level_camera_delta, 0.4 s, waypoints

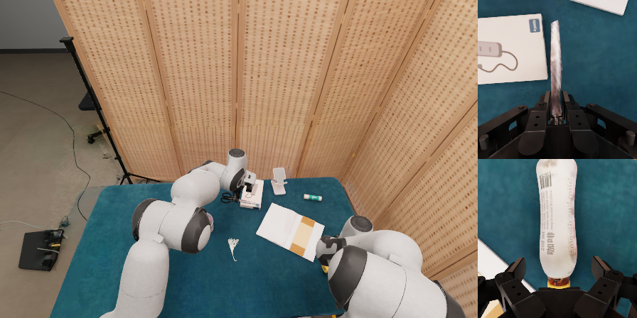R 469 1048 427, 13 99 4, 30 0 -95, 85. L 16 1042 730, 2 100 0, -22 0 -98, 14. Camera 1141, 2 72 70, 100 -2 0

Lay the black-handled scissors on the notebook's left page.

R500500500500500500499 L608479452500443503486
